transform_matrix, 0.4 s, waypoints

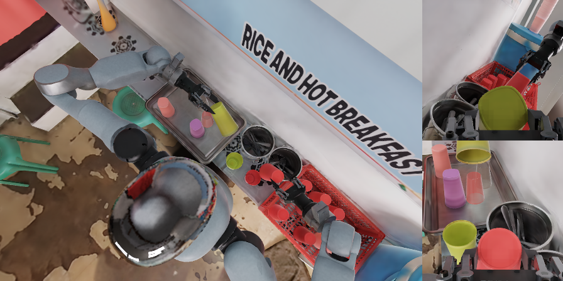R 281 -184 281, 21 75 -62, 97 -25 1, 51. L 309 171 335, 12 -97 -23, -87 -21 45, 57. Camera 67 -34 1142, 16 16 -98, 69 -73 -1
right matrix: 0.148 0.967 0.207 0.281 0.607 -0.254 0.753 -0.184 0.781 0.014 -0.624 0.281; gripper: 0.051
left matrix: 0.485 -0.866 0.120 0.309 -0.143 -0.214 -0.966 0.171 0.863 0.452 -0.228 0.335; gripper: 0.057

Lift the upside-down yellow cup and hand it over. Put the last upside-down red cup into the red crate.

right matrix: 0.130 0.982 0.139 0.257 0.712 -0.190 0.676 -0.311 0.690 0.011 -0.724 0.279; gripper: 0.050
left matrix: 0.558 -0.812 0.170 0.314 0.151 -0.102 -0.983 0.120 0.816 0.575 0.066 0.357; gripper: 0.046
